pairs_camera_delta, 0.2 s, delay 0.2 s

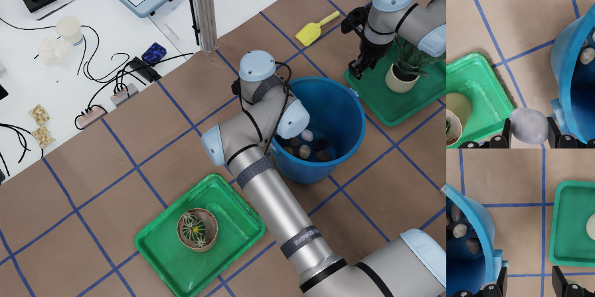R 397 -219 1297, 8 37 92, 80 -58 17, 50. L 93 -22 1245, 7 49 87, 96 -26 7, 39. Camera 1454, -4 -38 -93

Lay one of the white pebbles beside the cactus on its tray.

R: position x=-23 y=+26 z=-3 rotation rx=-2.0 ry=+0.4 rz=-4.9 grip=-1 | L: position x=-21 y=+20 z=+17 rotation rx=-1.0 ry=+1.2 rz=+2.3 grip=-39
